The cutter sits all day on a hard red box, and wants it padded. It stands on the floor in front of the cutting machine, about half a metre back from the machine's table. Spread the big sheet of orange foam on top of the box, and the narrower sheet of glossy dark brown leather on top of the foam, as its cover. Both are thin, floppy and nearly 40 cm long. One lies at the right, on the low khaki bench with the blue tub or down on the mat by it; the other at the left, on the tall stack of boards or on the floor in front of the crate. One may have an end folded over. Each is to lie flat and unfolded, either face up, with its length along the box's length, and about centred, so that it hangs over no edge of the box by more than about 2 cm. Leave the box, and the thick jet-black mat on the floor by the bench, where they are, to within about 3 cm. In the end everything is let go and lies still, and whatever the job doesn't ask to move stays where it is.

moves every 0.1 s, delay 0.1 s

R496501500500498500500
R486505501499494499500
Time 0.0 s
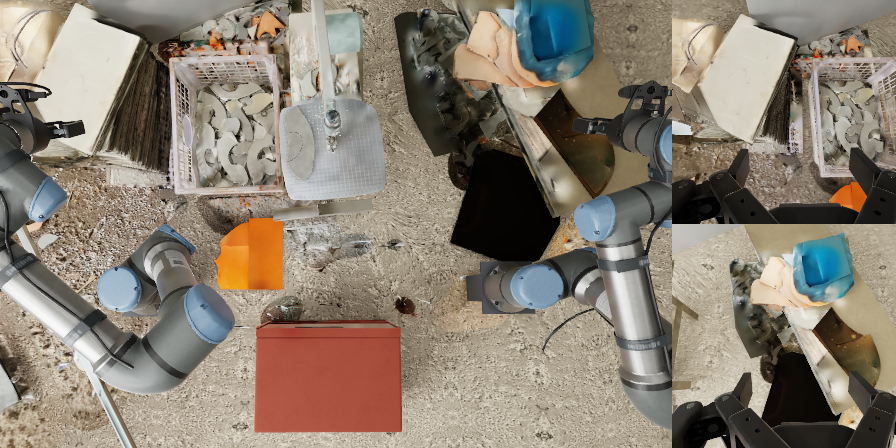C581 R653759352500588548600500499088 L346760346498587549600499505087

R471511502497486497500
R455518502496479495500
R441524500495472493500
R429528495494467492500
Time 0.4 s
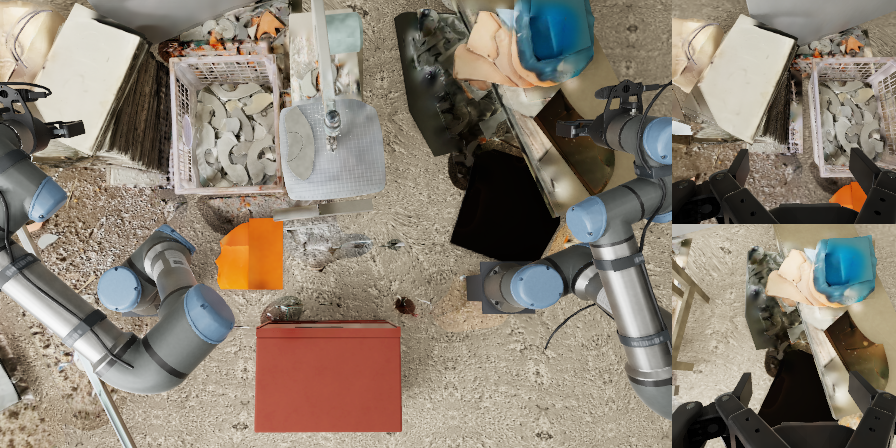C581 R639764352494590544597496522088 L346760346498587549600499505087

R420532487494461491500
R413536477493457491500
R410538467494453490500
R411538457494451489500
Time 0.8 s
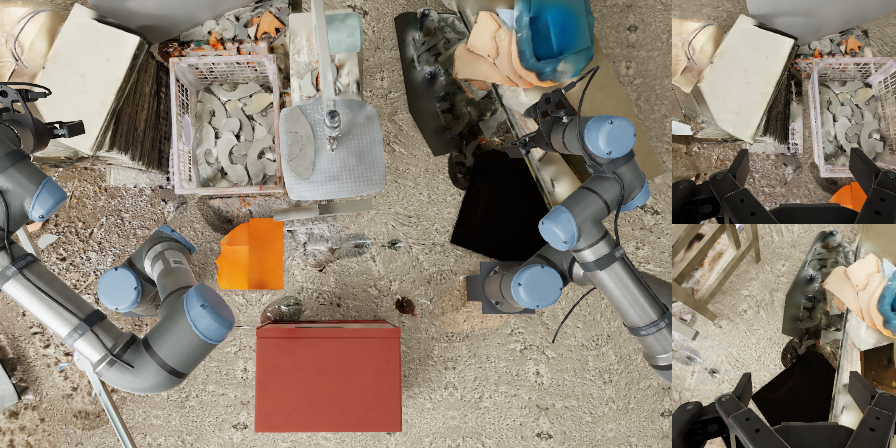C581 R612775347486594532577490563088 L346760346498587549600499505087

R415539446495449488500
R421540437495449488500
R430539429496449489500
R441538424497450489500
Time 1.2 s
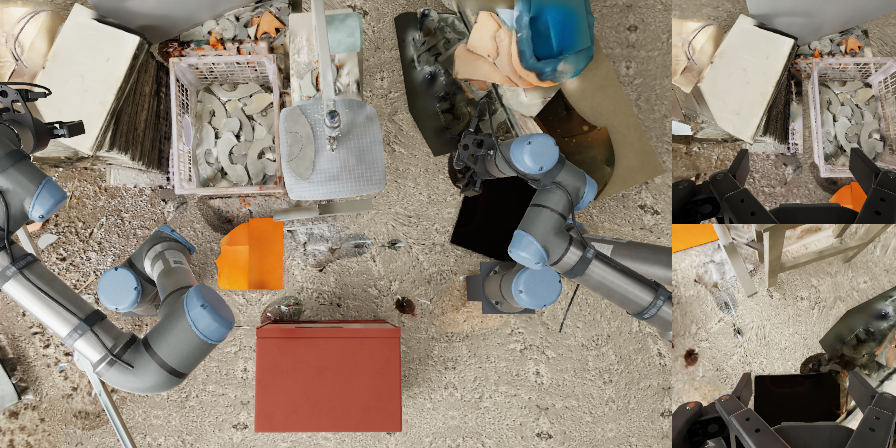C581 R581789327484597516522488597088 L346760346498587549600499505087

R452535422497451490500
R462533424498454490500
R472530428498457491500
R482527435499462492500
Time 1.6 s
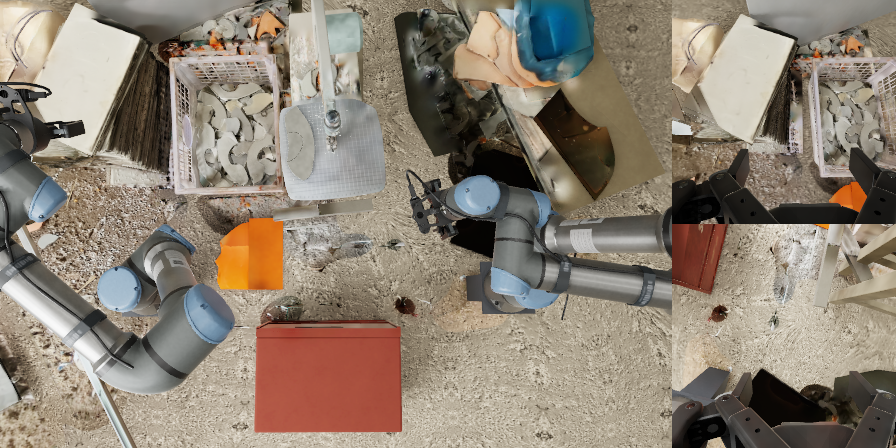C581 R564801300491599504461493592088 L346760346498587549600499505087

R489523443499467493500
R494519454499473494500
R497514466499480495500
R499508479499488497500
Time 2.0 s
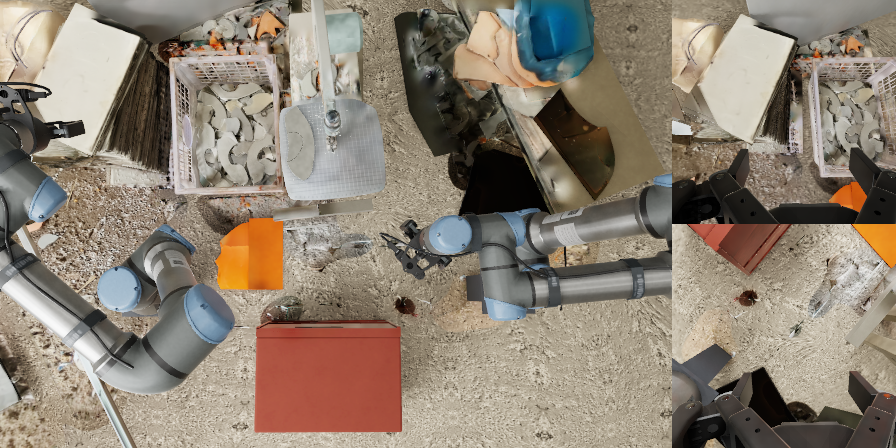C581 R559810279499600500425499567088 L346760346498587549600499505087

R500504491500495499500
R500501498
hold
hold
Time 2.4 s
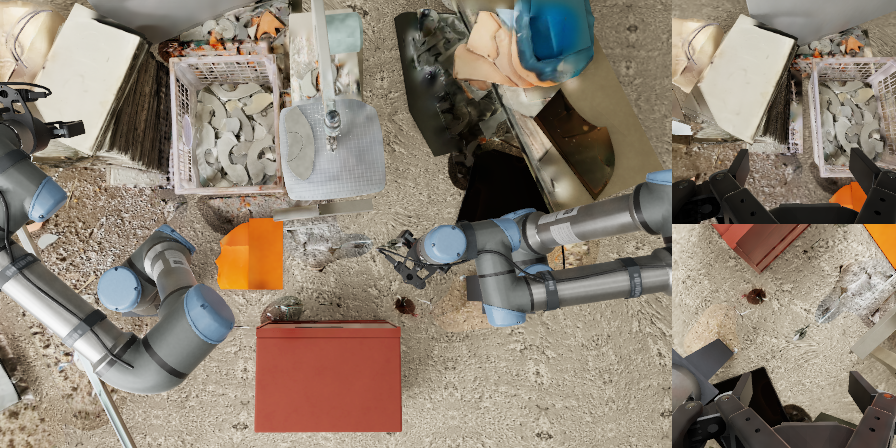C581 R559811276500600500423500563088 L346760346498587549600499505087

hold
R497499499
R490497499500499500500
R479494498500497500500
R466492497500495500500
R455492496500494500500
R444493495500493500500
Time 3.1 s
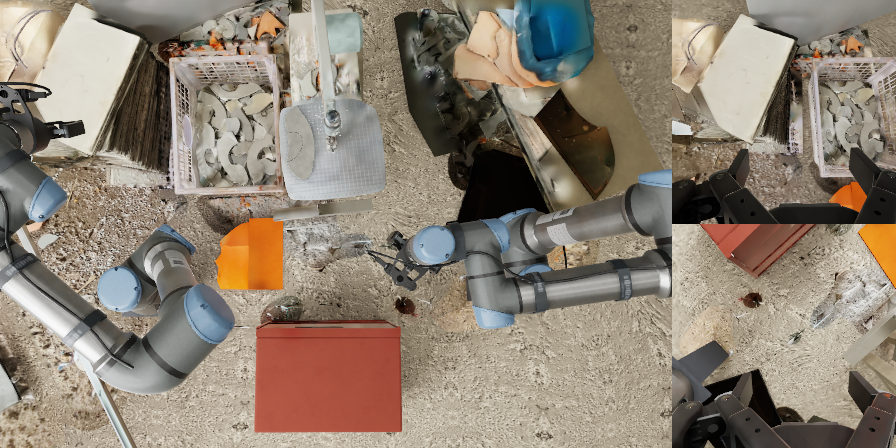C581 R548808275500600500419500559088 L346760346498587549600499505087

R434496495500492500500
R424500495500491500500
R416507496500490500500
R410515497500489500500
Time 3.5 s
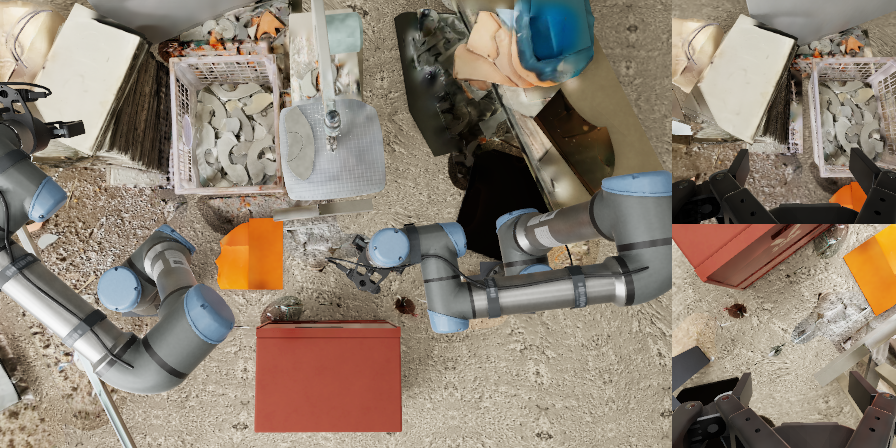C581 R522808274500600500413500550088 L346760346498587549600499505087

R406525499500488500500
R404535500500488500500
R403546502500488500500
R404557504500488500500
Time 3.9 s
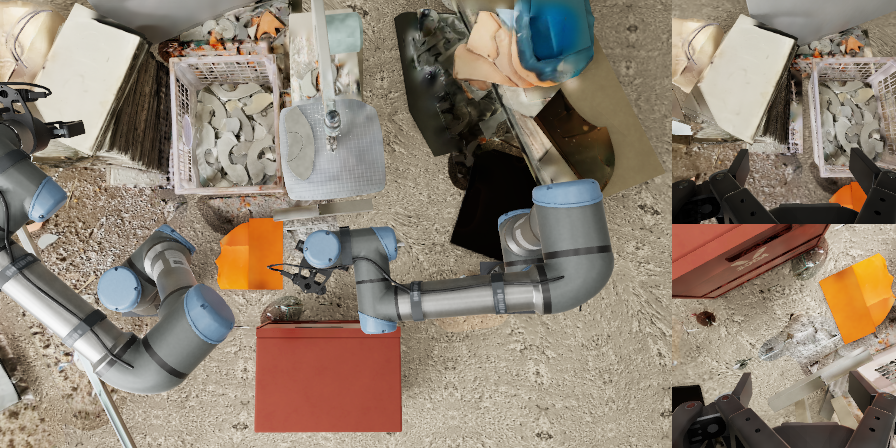C581 R492817274500600500408500538088 L346760346498587549600499505087

R408567507500488500500
R414575508500488500500
R422583510500488499500
R430588512500488499500
